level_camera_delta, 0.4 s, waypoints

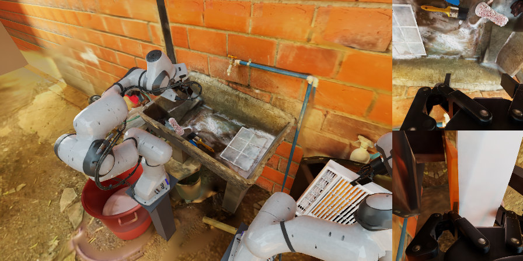R 755 920 513, -34 94 3, -65 -22 -73, 65. L -67 734 940, 30 86 40, -82 2 57, 88. Camera 1144, 0 74 67, 100 0 0

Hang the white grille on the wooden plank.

R516518524500503503460 L500500500500500500501
